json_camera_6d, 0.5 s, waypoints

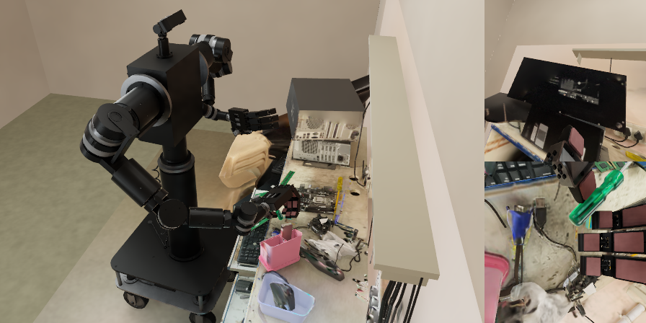R 178 238 1925, -7 12 99, 100 -5 8, 21, tips -22 93 160, -21 121 149, -40 131 117, -38 150 92. L 115 -218 2301, 74 66 9, -56 55 62, 122, tips -34 -91 164, 70 -223 214, 64 -250 188, 62 -267 155. Camera 1323, 0 -83 -56
{"right": {"position": [0.178, 0.238, 1.925], "rotation": [-0.060, -0.992, 0.113, 0.996, -0.051, 0.079], "gripper": 0.021, "thumb": [-0.022, 0.093, 0.160], "index": [-0.021, 0.121, 0.149], "middle": [-0.040, 0.131, 0.117], "ring": [-0.038, 0.150, 0.092]}, "left": {"position": [0.115, -0.218, 2.301], "rotation": [-0.358, 0.511, -0.781, -0.564, 0.549, 0.617], "gripper": 0.122, "thumb": [-0.034, -0.091, 0.164], "index": [0.070, -0.223, 0.214], "middle": [0.064, -0.250, 0.188], "ring": [0.062, -0.267, 0.155]}}

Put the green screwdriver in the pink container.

{"right": {"position": [0.181, 0.229, 1.917], "rotation": [-0.067, -0.991, 0.113, 0.995, -0.058, 0.076], "gripper": 0.021, "thumb": [-0.022, 0.093, 0.160], "index": [-0.021, 0.121, 0.149], "middle": [-0.040, 0.130, 0.116], "ring": [-0.038, 0.149, 0.091]}, "left": {"position": [0.115, -0.218, 2.301], "rotation": [-0.358, 0.511, -0.781, -0.564, 0.549, 0.617], "gripper": 0.122, "thumb": [-0.034, -0.091, 0.164], "index": [0.070, -0.223, 0.214], "middle": [0.064, -0.250, 0.188], "ring": [0.062, -0.267, 0.155]}}
